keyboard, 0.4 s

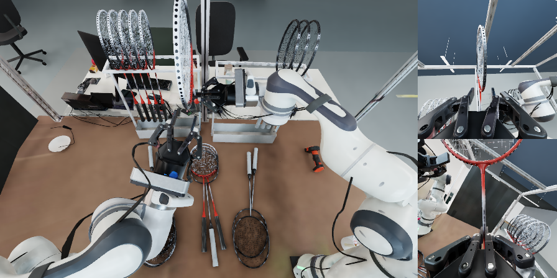R -42 447 511, -100 2 -2, -3 -56 83, 8. L -50 346 312, 27 -55 79, 96 12 -24, 47. Camera 1116, 2 81 58, 100 -3 0

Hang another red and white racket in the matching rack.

R> x8 L> d5 r16 w28 q8 l6 x1
